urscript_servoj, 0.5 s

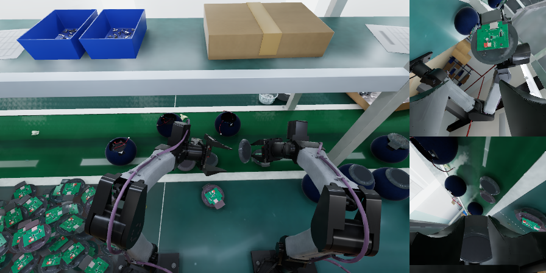R joints -9 86 59 -27 -32 80, 371 -164 154, 56 45 -70, -77 -4 -64, 38. L joints -19 93 59 -9 58 -88, 297 -44 203, 9 -93 -36, 62 -23 75, 81. Camera -83 44 799, 63 -2 -77, -3 -100 0
servoj([-0.1521, 1.5038, 1.0238, -0.4797, -0.5621, 1.3922]) # right
rq_move(145) # right
servoj([-0.3312, 1.6289, 1.0381, -0.1523, 1.0187, -1.5400]) # left
rq_move(19) # left

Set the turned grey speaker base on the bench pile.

servoj([-0.2082, 1.2608, 0.7787, -0.3416, -0.8256, 1.5012]) # right
rq_move(188) # right
servoj([-0.3315, 1.6473, 0.9931, 0.0540, 1.1419, -1.7472]) # left
rq_move(17) # left
